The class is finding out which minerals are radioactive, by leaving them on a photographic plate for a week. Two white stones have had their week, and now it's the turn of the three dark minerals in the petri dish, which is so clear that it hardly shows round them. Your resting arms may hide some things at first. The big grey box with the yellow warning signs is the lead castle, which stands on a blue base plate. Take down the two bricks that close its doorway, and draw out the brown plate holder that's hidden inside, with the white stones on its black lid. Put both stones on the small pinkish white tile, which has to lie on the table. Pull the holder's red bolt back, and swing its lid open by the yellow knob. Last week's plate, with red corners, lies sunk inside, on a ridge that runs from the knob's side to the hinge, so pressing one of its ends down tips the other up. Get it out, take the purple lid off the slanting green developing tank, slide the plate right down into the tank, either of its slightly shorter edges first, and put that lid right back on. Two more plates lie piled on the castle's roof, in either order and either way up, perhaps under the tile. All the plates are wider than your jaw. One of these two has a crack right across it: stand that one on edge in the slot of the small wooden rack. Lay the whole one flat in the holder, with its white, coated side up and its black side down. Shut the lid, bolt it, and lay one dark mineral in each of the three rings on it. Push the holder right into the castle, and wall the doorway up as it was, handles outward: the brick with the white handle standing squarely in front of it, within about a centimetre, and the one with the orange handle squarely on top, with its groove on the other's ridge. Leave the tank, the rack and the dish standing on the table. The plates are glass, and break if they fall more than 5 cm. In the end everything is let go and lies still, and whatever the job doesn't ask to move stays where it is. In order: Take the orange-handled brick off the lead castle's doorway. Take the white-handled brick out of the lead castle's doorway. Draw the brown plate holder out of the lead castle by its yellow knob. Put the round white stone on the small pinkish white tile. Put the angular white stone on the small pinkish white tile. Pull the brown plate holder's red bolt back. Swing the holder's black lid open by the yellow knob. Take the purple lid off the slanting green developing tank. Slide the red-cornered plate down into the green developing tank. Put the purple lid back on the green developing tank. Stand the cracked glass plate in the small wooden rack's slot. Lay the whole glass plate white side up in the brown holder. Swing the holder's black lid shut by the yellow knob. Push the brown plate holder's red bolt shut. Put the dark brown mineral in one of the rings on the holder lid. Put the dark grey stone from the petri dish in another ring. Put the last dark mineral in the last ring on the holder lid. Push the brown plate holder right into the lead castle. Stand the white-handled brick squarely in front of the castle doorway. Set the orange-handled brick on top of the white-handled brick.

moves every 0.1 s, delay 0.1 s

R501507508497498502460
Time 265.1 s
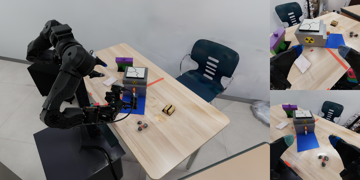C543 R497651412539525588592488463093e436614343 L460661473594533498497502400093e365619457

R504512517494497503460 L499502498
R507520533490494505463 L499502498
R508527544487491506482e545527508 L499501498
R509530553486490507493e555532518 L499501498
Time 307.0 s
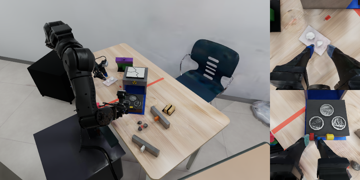C543 R487693425508569571599500489012e466623348 L454694494559581493488500401033e382617488

R498501488
R498500489
R499500493
R499500497
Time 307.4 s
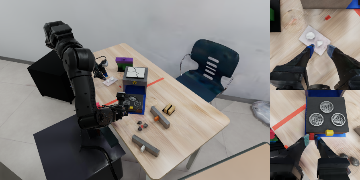C543 R487693422508569572599499490012e466622347 L454694494559581493488500401033e382617488

R500500498500500500521
R499500498500500500521
R500500498500500500516
hold
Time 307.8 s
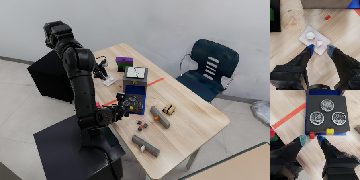C543 R487694421508570571599500490031e466621346 L454694494559581493488500401033e382617488

hold
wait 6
R500492495
R499485490
R502482489504498499505
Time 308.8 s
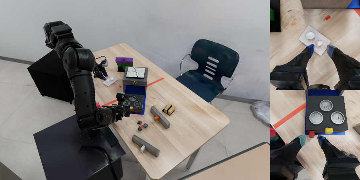C543 R487691419508570571599500489031e467618344 L454694494559581493488500401033e382617488

R505481490508497499505
R517487490513499499500
R526494492516502500500
R527505493511503499500
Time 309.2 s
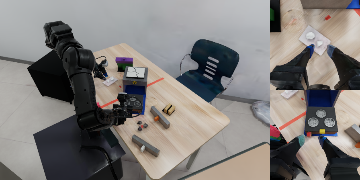C543 R493684415507555583600501491035e469615343 L454694494559581493488500401033e382617488

R523508497507502498500
R511506499503500499500
R502504500
R497502502
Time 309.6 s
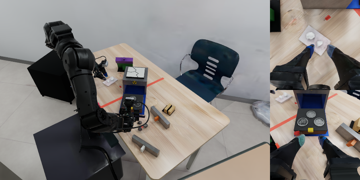C543 R500686414510550586599499489035e470618345 L454694494559581493488500401033e382617488

R497502502
R497501501
R497501501
R498501501
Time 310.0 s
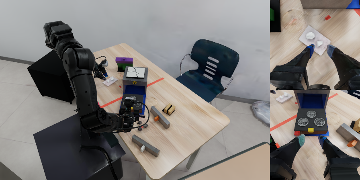C543 R499686414510550586599499489035e470618345 L454694494559581493488500401033e382617488

R498501501
hold
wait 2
R501505510
R502511520
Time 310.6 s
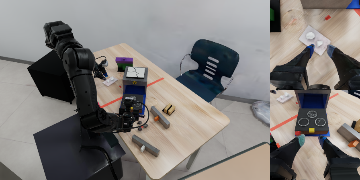C543 R499687415509550586599499490035e469619346 L454694494559581493488500401033e382617488

R502512524
R502512522
R502507512501500500464
R501502503501500500464
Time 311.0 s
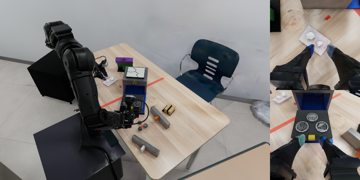C543 R499691424509549587599500490028e469625351 L454694494559581493488500401033e382617488

R501501498499500500479
R501501499499500500483
R501501499499500500483
R501501499499500500483
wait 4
R501491500
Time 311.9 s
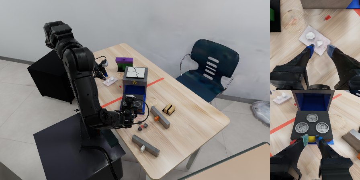C543 R499691425509548587600500490018e469625352 L454694494559581493488500401033e382617488

R501483501498501500490
R500474505
R500471508500500500490
R501470512500500500490
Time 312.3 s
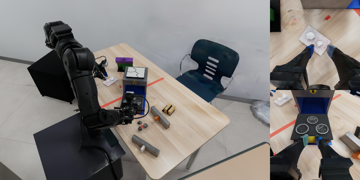C543 R499684426509553585599500490018e470622348 L454694494559581493488500401033e382617488

R501471514500500500490
R501472517500500500490
R501473519
R501474522501500500490
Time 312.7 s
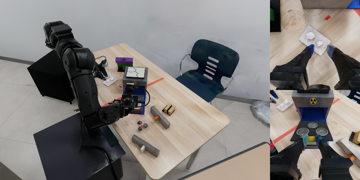C543 R500676430509556582599500490017e471619347 L454694494559581493488500401033e382617488

R502475524501500500490
R502476526501500499490
R502478527501500499490
R503481528501500500490
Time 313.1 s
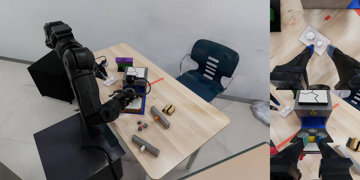C543 R501668439508559580599500490018e474622350 L454694494559581493488500401033e382617488

R503484529500500500490
R503488530
R503490530500500500490
R503494529
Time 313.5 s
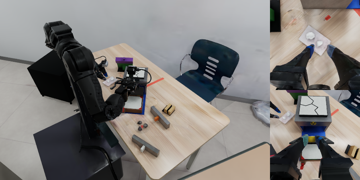C543 R502663450508560579600500490018e477627359 L454694494559581493488500401033e382617488

R503496529499500500490
R503500528498501500490
R503502528
R503504525499500500490
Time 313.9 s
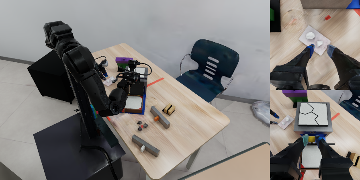C543 R503663461508562578599500490018e479631369 L454694494559581493488500401033e382617488

R502505522
R502503512499500500519
R501501504499501500519
R500500502500500500515
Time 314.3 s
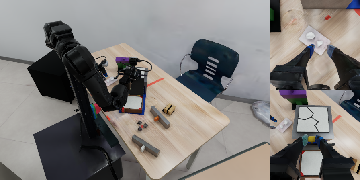C543 R504664466508564577600500490027e480632375 L454694494559581493488500401033e382617488

R499499502
R499498502
R499498502
R499499502
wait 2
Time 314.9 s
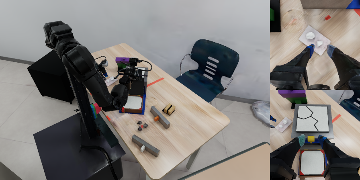C543 R504664466508564576599499490035e480632375 L454694494559581493488500401033e382617488

hold
hold
R499494495 L507494506504500499519
R499487490 L514487513509499498519
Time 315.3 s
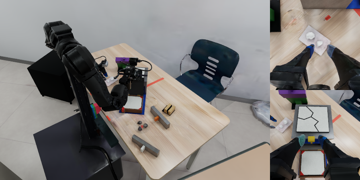C543 R503663466508563577600499491035e481632374 L454694494559581494489501401041e382617488

R500486486 L524473525516499495511
R501487486 L531464534520499494500
R501493492 L536458541522498493500
R501498497 L538457543523497493500
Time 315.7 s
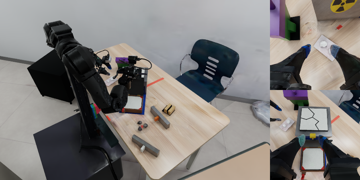C543 R503658462507563577600499491035e481631371 L464682507563576516492527404052e385617490

R502500498 L539462541519498495500
R502500498 L540469537514499496500
R502500498 L530479529509500498500
R502500498 L521487520505501499500
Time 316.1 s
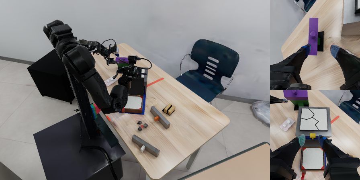C543 R503658462507563577600499491035e481631371 L477669522566567533496547412052e391619492

L510496509
L504500502
L501501499
L501501498
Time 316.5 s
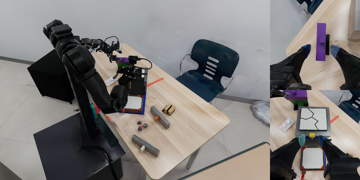C543 R503658462508564577600499491035e481631371 L481668525567566535496550414052e395620493

L501501498
L501501498
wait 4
L504506503
L507512505
L510519509
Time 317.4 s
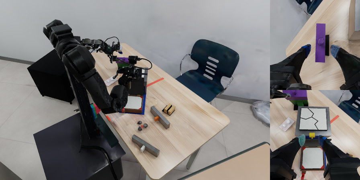C543 R503658462508564577600499490035e481631371 L482670526567566535495550414052e398621493

L511522512
L509519511
L506515510
L503508506500499500460
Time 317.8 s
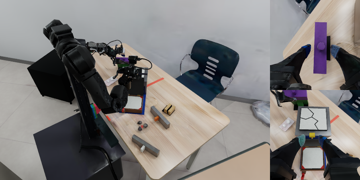C543 R503658462508564577600499490035e481631371 L486677530567566534495550414052e403624492

L501502503500499500460
L500500501500500500462
L500499501500500500469
L500499501500500500469
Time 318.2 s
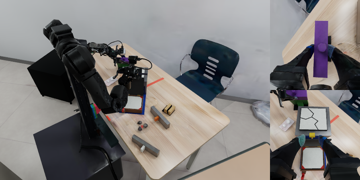C543 R503658462508564577600499490035e481631371 L487678530567566534495550413032e405624492

L500499501500500500469
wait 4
L500494497
L499487493
L499481488
L498477486
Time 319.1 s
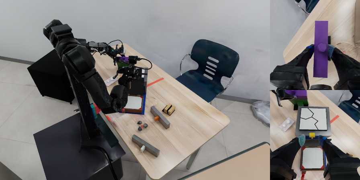C543 R503658462508564577600499490035e481631371 L486674528566567534494550414032e402623492

L486479481493499499490
L473482477487498499490
L454493481485498499490
L445502484485498499490
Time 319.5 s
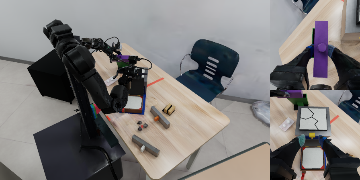C543 R503658462508564577600499490035e481631371 L477667519567570524497535406032e391617493

L439517495486496501490
L442525500487495500490
L449537512487491501490
L456546520486489502490
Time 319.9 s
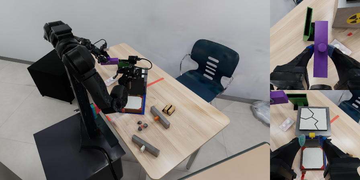C543 R503658462508564577600499490035e481631371 L455677519567573514504516401032e381610492

L472544525488488501490
L483541528490488502490
L494527524494491500490
L497517520497494500490
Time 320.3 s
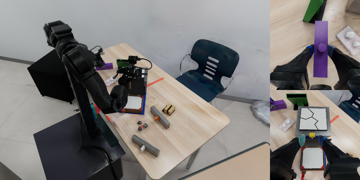C543 R503658462508564577600499490035e481631371 L446692529564576513519501402032e385617490

L499508510499497500490
L500502504
hold
hold
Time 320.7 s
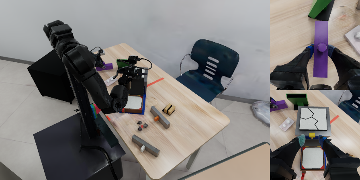C543 R503658462508564577600499490035e481631371 L446694532563576514521500402032e389620490

L501507499499501499490
L501513498
L500515498
L500513499
L500507500500500499519
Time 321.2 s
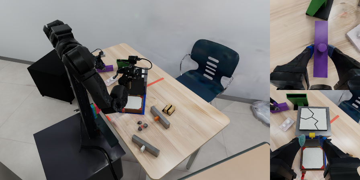C543 R503658462508564577600499490035e481631371 L446699531564576513520500402032e392622489

L500502500500500499519
L499501499500500500516
L499502498
L499502498
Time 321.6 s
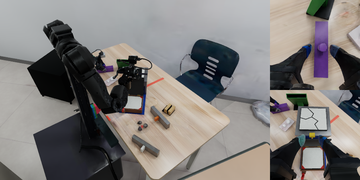C543 R503658462508564577600499490035e481631371 L447699531565575513520500402049e393623489

L500501498
L500501499
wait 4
R501502491499500500465 L496490499
R502505481498499501465 L492480498
R505517468495499501479 L487469498500501497475
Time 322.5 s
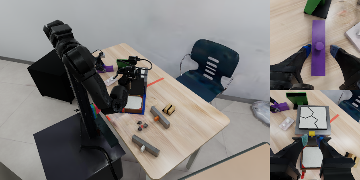C543 R504660458507565576600500491002e481630368 L445697530564576512519499402049e389620489

R508526461492500501500 L486463494500503495475
R510541461489501501500 L487464481502510488486
R513551466489501501500 L490464472504515481500
R512553471489501501500 L495474462507518482500
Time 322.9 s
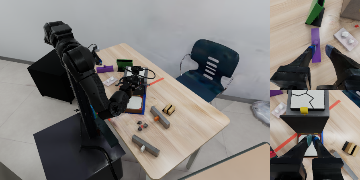C543 R507671445507572569600499490000e480627361 L442683525576565508511499401026e380611490

R510551473489500501500 L503480458511519484500e491486500
R506536481492500501500 L516489455515519486500e496498498
R503524488495500501500 L522498453518520489500
R502510497 L530504452519519490500
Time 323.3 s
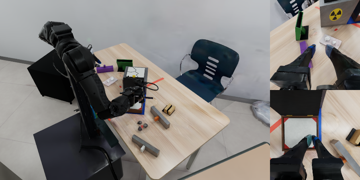C543 R512689435508581558599499489000e479627362 L446676506589546494481523405026e376609489

R500504500 L532509453521518492500
R499500502 L534509455522518492500
R498500502 L533510455522518493500
R498500502 L530509455521518493500
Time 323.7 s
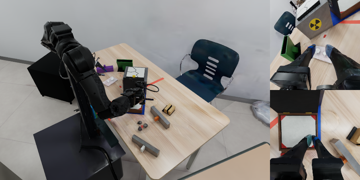C543 R512690434507581558599499489000e480628362 L458682487589542483460554426026e379617485

R499500502 L528507454521519493500
Re506496499 L526505454520519492500
Re506495499 L525502453519520491500
R502500497 L526500452518521490500
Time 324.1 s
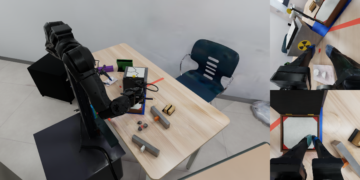C543 R511690435506581558600499491000e480627362 L468686467586541469449577461026e385625482

L529498453517521488500
L533499457515519489500
L534502462514518491500
L528502474510513493500
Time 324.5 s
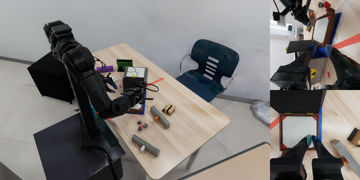C543 R511690435507581558599499490000e481627362 L478685449581537455454589491026e393631480

L521503484507508496500
L509503494504504499500
L503501499
hold
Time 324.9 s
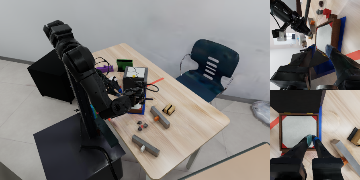C543 R511690434507581558599499490000e481627362 L485685443578537450459591503026e401634478

L500501502
L500501502
L500501502
L500501502
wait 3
R500509503
R500517505
R499520504
R499517503
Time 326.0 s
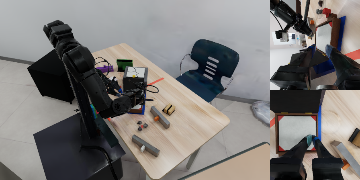C543 R512694436507581558599499489000e481628365 L485686443578537450459591503026e401634478

R499514502
R498512501
R498508500
R497505499
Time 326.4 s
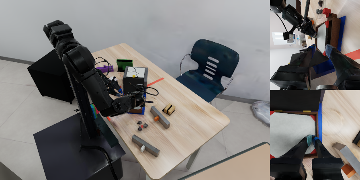C543 R513698437508581559599498489000e481629367 L485686443578537450459591503026e401634478

R497502500
R497502500
R497502500
R497502500
R497502500
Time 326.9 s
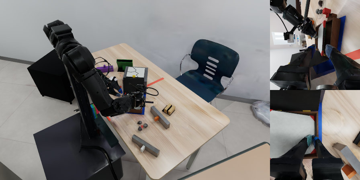C543 R513698437508581559599498489000e481630367 L485686443578537450459591503026e401634478

R497502500
R498501500
hold
hold
